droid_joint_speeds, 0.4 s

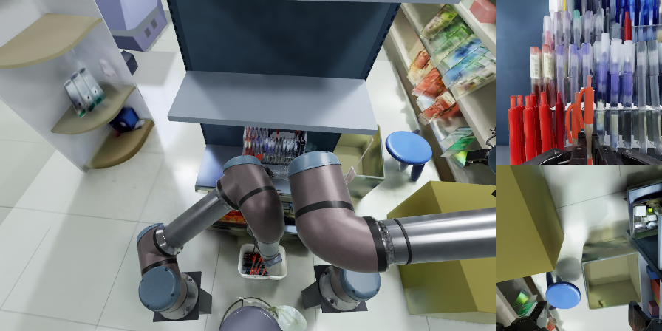R joints 0 -115 102 -89 -65 -63, 243 -661 432, 43 -21 -88, 42 91 -1, 87. L joints 20 -33 119 -257 -25 174, 528 -42 91, 99 -7 -7, -8 -100 -4, 8. Camera -102 23 998, 57 -1 -82, -4 -100 -2

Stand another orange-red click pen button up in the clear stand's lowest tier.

[0.00, 0.00, 0.00, 0.00, 0.00, 0.00, 0.00, 0.00, 0.01, 0.00, 0.00, 0.00, 0.00, 0.74]
